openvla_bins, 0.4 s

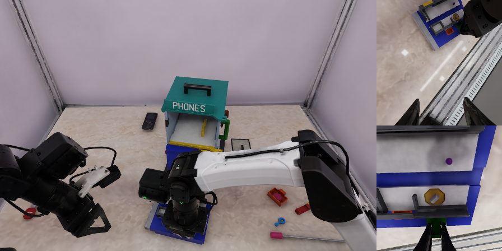R -6 283 635, 0 77 63, 97 16 -19, 12. L -200 211 545, 45 61 65, 67 25 -70, 59. Camera 664, 0 -76 -65

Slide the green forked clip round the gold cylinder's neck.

128 128 128 128 128 128 27 128 128 128 128 128 128 163
